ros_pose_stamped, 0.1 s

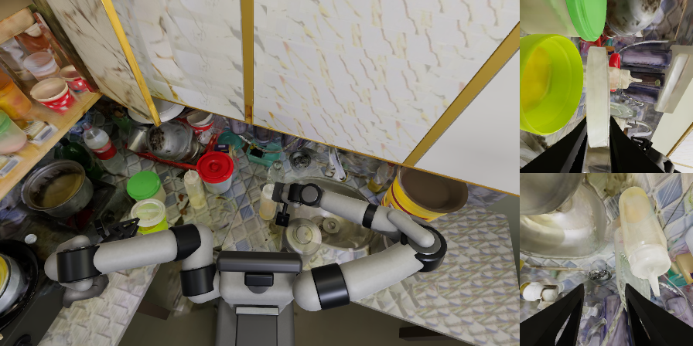R 322 -105 274, 41 -9 -91, 22 98 0, 43. L 236 457 199, 83 -50 -25, 22 -12 97, 20. Camera -149 10 1167, 54 -1 -84, 1 -100 2
right_pose: {position: {x: 0.3220, y: -0.1048, z: 0.2740}, orientation: {x: 0.108, y: 0.971, z: -0.023, w: 0.214}}
right_gripper: {position: 0.0431}
left_pose: {position: {x: 0.2362, y: 0.4566, z: 0.1994}, orientation: {x: 0.686, y: 0.392, z: 0.302, w: 0.534}}
left_gripper: {position: 0.0199}

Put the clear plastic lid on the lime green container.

right_pose: {position: {x: 0.3221, y: -0.1049, z: 0.2739}, orientation: {x: 0.108, y: 0.970, z: -0.023, w: 0.214}}
right_gripper: {position: 0.0439}
left_pose: {position: {x: 0.2405, y: 0.4623, z: 0.1975}, orientation: {x: 0.684, y: 0.394, z: 0.304, w: 0.533}}
left_gripper: {position: 0.0146}
